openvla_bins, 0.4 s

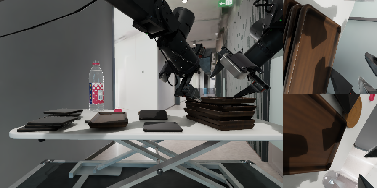R 255 -25 553, -52 66 54, -48 -75 46, 88. L 179 -26 517, 61 56 56, 43 -83 36, 88. Camera 107, 0 -100 -4

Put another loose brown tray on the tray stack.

134 135 130 131 131 125 255 124 139 130 127 125 131 255
